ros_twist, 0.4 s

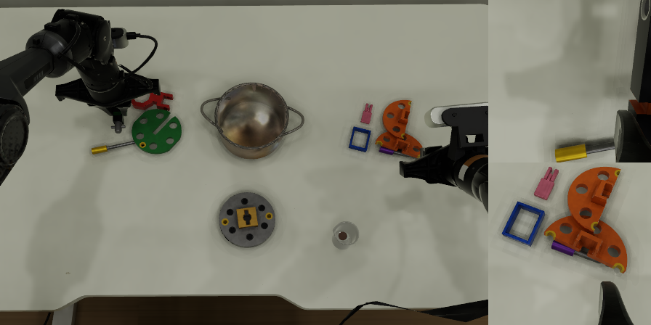R 336 -297 111, 58 9 -81, 14 -99 0, 41. L 428 227 57, 0 0 -100, 9 -100 0, 16. Camera 6 -3 885, 37 1 -93, 3 -100 0

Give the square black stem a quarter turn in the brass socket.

right_twist: {linear: {x: -0.011, y: 0.017, z: 0.001}, angular: {x: -0.02, y: -0.02, z: 0.08}}
right_gripper: {position: 0.029}
left_twist: {linear: {x: -0.018, y: 0.011, z: 0.004}, angular: {x: 0.06, y: -0.04, z: -0.08}}
left_gripper: {position: 0.010}
